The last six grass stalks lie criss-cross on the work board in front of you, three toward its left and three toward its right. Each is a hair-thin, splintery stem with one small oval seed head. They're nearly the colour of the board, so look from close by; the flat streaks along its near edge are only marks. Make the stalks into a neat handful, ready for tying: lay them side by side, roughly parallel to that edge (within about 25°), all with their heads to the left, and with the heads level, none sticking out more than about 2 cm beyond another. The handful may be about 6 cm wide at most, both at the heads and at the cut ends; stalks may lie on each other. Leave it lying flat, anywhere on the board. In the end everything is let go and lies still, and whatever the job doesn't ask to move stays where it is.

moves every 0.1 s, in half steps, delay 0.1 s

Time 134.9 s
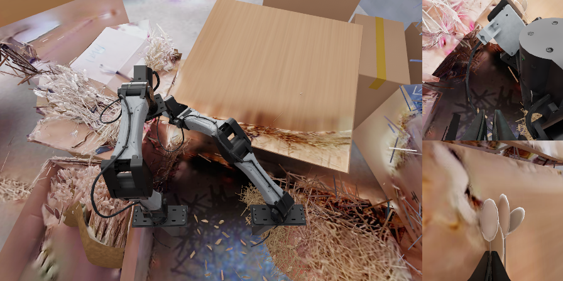C562 R461735420482569570530436571006 L449685382498593537591486539008

R502502500500500498513 L500468498
R498508496 L500452500
R498510494 L500448500
R498510494 L500452496
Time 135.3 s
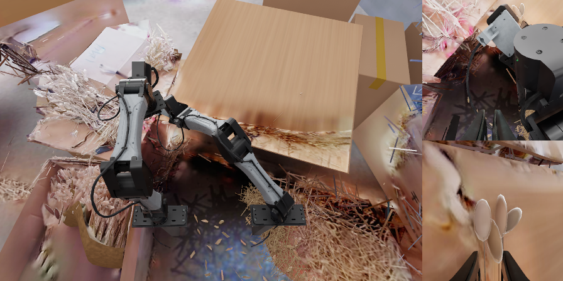C562 R461735421483568571531435569019 L449678383498592540591485538008

R498498496 L501464490492500499500
R498488496 L501472488492500499500
R500464496 L501482488492500499500
R498442498 L501488490492500499500
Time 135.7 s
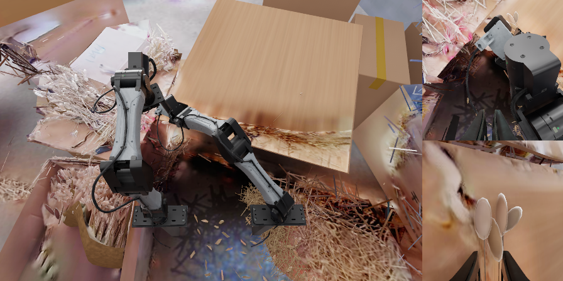C562 R461734420484569570530435570019 L449671383498592540591485538008

R498416496500496502500 L501494492492500499500
R496392496502494504500 L500496496494500500500
R488410467501480508500 L500500496
R478422438503468514500
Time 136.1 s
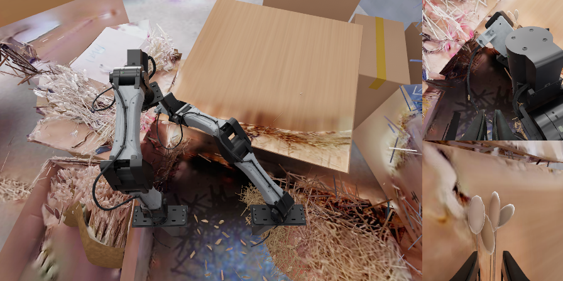C562 R462731419485571568528437572019 L449670382498592538591486539008

R468440416507456521500
R452454414512452527500
R435464421516452531500
R429466427518452531500
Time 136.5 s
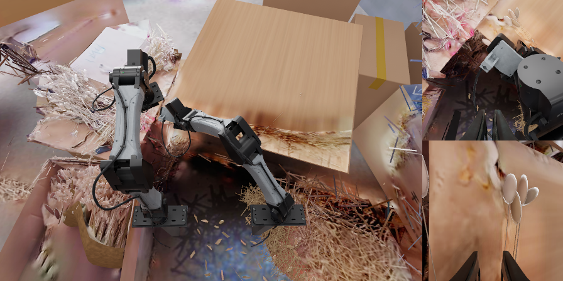C562 R464734406473573562517440578019 L449670382498593538591486539008

R434460447518460531500
R443464456516466527500
R452470465513472521500
R458470469511476519500
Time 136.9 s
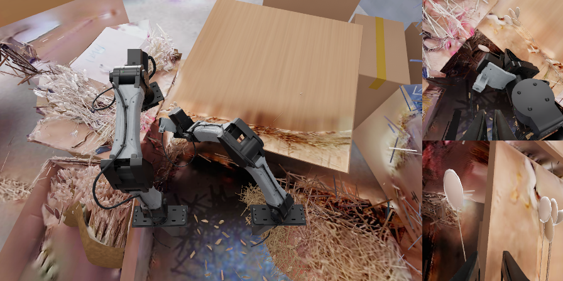C562 R460737400459569560512439578019 L449670382498593537591486539008

R459460477511482517500
R465460482511484515500
R471460482509486513500
R475464484507488511500
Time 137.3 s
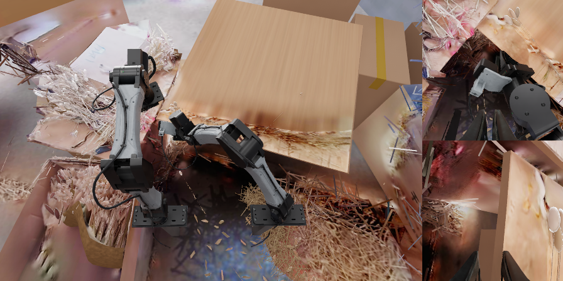C562 R458737399455566560511437577019 L449670382498593537591486539008

R477464484507490511500
R477462486507490511500
R477462484507490509500
R477464484505490508500
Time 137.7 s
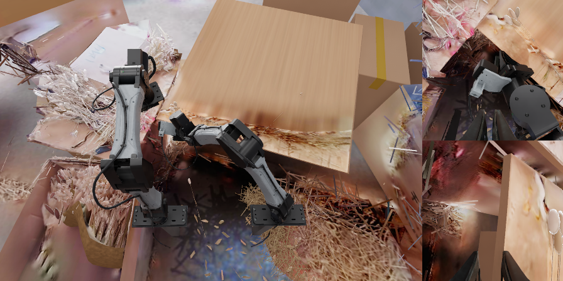C562 R458737399454565560511437577019 L449670382498593537591486539008

R479464485505490508500
R479464485505490508500
R479464485505490508500
R479464485505490508500
R479464485505490508500
R481464487505492508500
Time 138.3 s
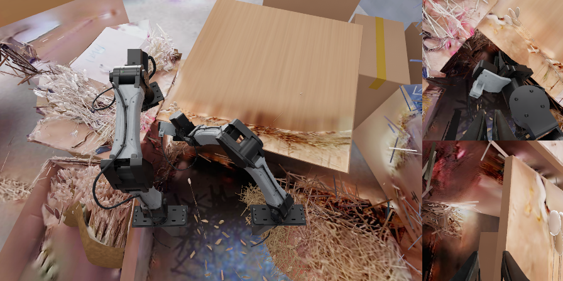C562 R457737397453565559510437577019 L449670382498593537591486539008

R484462493505494508500
R488466501506496506500
R496476504504498504500
R498484502
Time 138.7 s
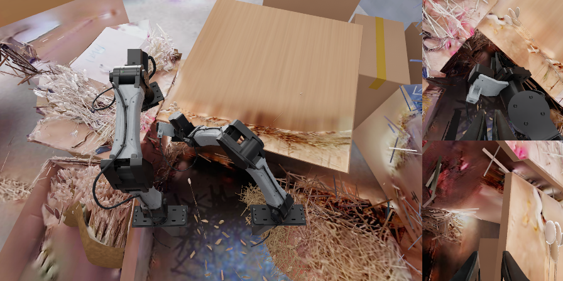C562 R455734396450563559509436577019 L449670382498593537591486539008

R498484504
R500484504
R500484504
R500484504
R500484504
R500484504
R500486504
R500488504
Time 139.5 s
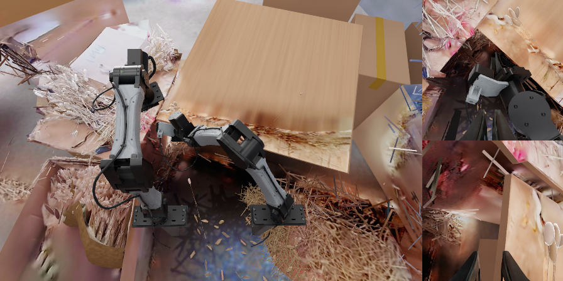C562 R455733396449563559509436576019 L449670382498593537591486539008

R500494502
hold
hold
hold
R512488497500502502505 L500500500500500500516
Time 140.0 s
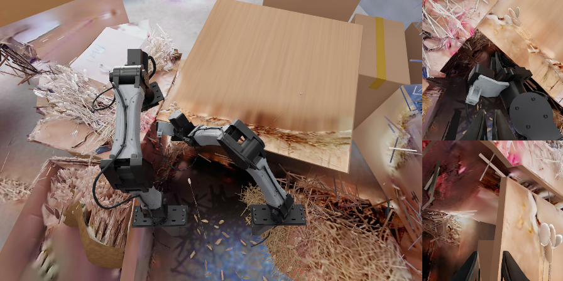C562 R455733396449563559510436576019 L449670382498593537591486539008

R524478494498504502505 L500500500500500500516
R547456485496506506500 L500500500500500500509
R562438480493508510500
R590430478487518511500
